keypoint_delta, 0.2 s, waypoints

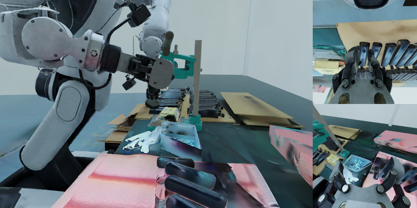R 21 53 487, 92 28 27, 28 1 -96, 120. L -13 231 879, 0 100 0, 13 0 99, 19. Camera 268, 0 25 97, 100 0 0

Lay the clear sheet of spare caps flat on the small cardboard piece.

L504475509504500502497500494
